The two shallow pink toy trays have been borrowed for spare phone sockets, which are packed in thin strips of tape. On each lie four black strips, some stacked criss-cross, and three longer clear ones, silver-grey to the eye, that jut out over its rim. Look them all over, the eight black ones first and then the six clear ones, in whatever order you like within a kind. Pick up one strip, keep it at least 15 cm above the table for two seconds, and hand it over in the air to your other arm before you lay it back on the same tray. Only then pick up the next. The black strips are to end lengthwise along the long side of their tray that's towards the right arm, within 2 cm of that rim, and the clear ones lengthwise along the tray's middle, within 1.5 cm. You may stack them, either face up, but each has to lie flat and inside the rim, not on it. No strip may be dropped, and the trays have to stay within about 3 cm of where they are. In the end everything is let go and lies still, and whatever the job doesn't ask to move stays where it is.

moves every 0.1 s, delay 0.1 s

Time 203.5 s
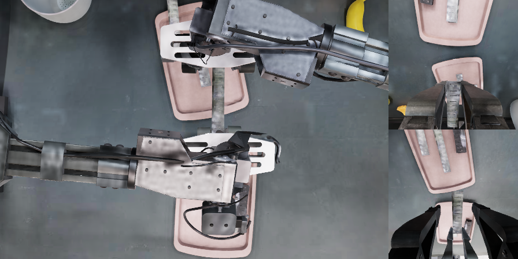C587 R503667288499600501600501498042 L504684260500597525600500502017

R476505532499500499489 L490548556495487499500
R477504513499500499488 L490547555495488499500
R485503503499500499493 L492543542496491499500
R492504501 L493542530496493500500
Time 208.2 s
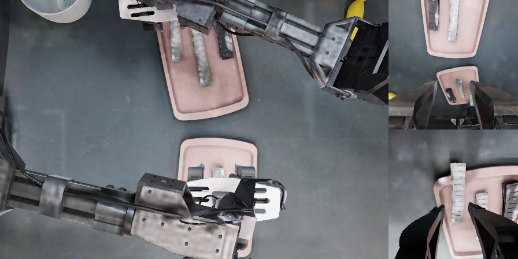C587 R484705308501600499600499509031 L505672242500596527600500498046

R501498503 L501498501
R500499502
hold
hold
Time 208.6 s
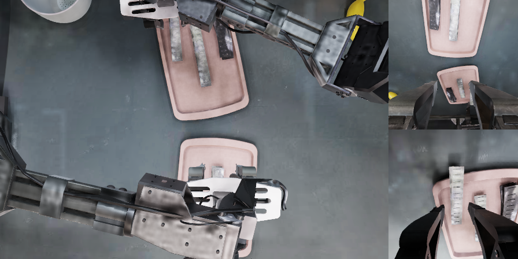C587 R484704309501600499600499508031 L505671242501596527600500498046

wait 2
R501503500
R502506500
R503511499
R503513499
R502510500
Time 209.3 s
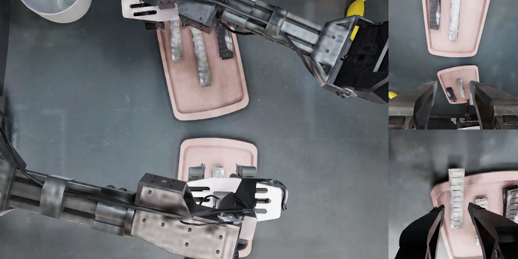C587 R485709308501600499600499509031 L505671242501596527600500498046

R501506500
R501503500
hold
R501498500
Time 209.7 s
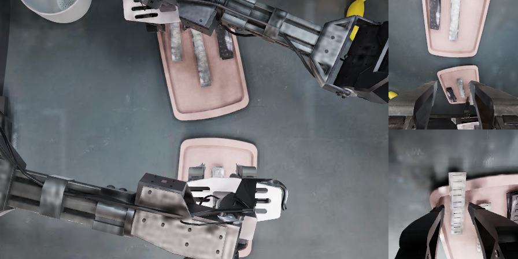C587 R484711309501600499600499509031 L505671242501596527600500498046

hold
R502499500
hold
R501497500
R500495501
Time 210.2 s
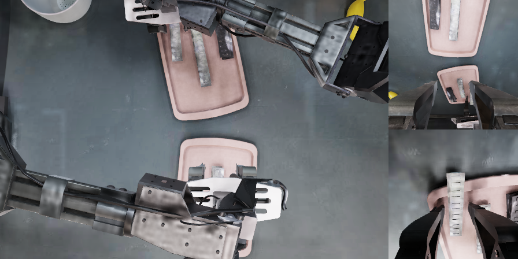C587 R485712308502600499600498508031 L505671242501596527600500498046

R499495500
R499496500
R499498500
hold
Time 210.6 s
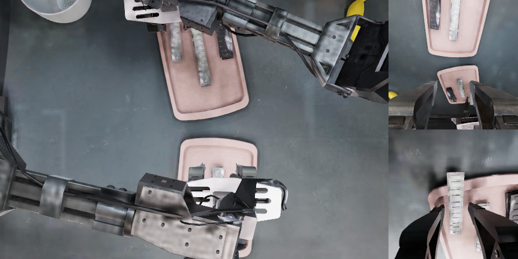C587 R485711309501600499600499508031 L505671242501596527600500498046

hold
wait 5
R499499500500500501481
R500500500500500501481
R500500500500500500489
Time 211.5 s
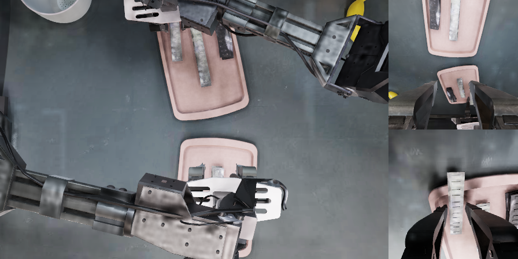C587 R485710309500600500600500509019 L505671242501596527600500498046

R501500499500500500493
R501500499500500500493
R501501499500500500493
R501495499
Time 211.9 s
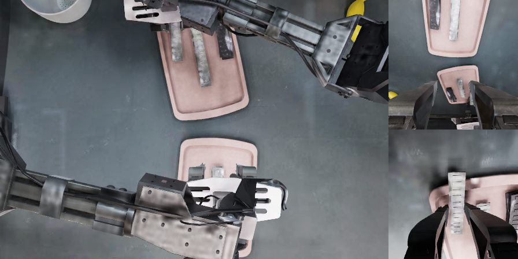C587 R485710309500600500600500509019 L505671242501596527600500498046

R500490500
R502478496
R503469492
R508461479500501501490
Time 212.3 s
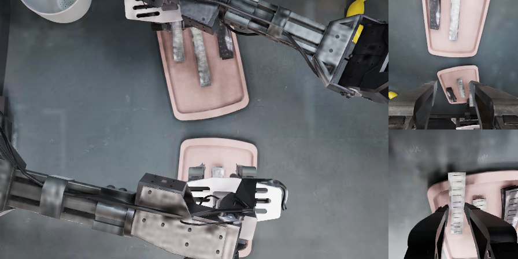C587 R486705308500600500600500509019 L505671242501596527600500498046

R515461467500502500490
R521461452500503500490 L500501500
R524461443500503500490 L499501501
R527462439500503500490 L500503501
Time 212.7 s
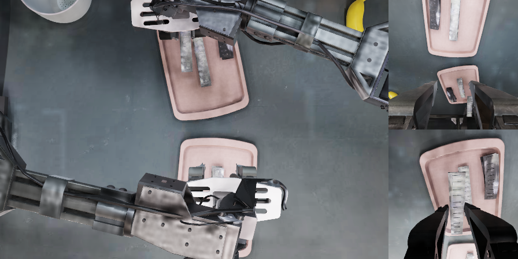C587 R493689295500600500600500504019 L505671242501596527600500498046

R529463439500503499490 L499505502
R528466444500503499490 L499506503
R527470448500503499490 L498507504
R522479460499503498490 L498505506
